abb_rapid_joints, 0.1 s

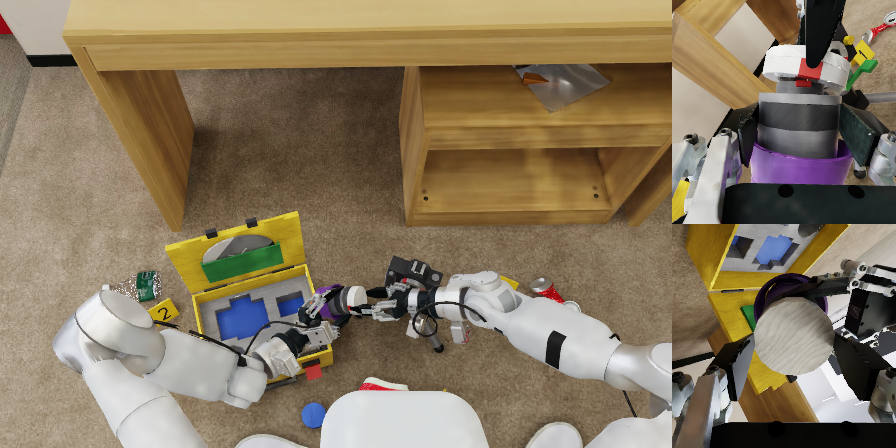R joints 3 40 -65 94 -94 14 21, 460 15 330, 19 86 -47, -74 44 51, 62. L joints 155 50 -58 -102 -29 -21 -54, 467 46 313, 67 -69 -27, -65 -37 -66, 60. Camera -8 50 1581, 47 1 -88, 0 -100 -1
T_ROB_R: MoveAbsJ [3.0,39.9,-65.1,93.7,-93.8,13.7,21.2], vmax, fine, tool0;
T_ROB_R: g_MoveTo 61.9;
T_ROB_L: MoveAbsJ [154.7,50.2,-57.8,-101.7,-29.1,-20.8,-53.5], vmax, fine, tool0;
T_ROB_L: g_MoveTo 60.3;

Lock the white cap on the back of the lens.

T_ROB_R: MoveAbsJ [6.9,42.4,-65.4,92.2,-93.1,21.5,21.1], vmax, fine, tool0;
T_ROB_R: g_MoveTo 39.2;
T_ROB_L: MoveAbsJ [154.8,50.2,-57.8,-101.6,-29.0,-20.8,-53.6], vmax, fine, tool0;
T_ROB_L: g_MoveTo 37.7;
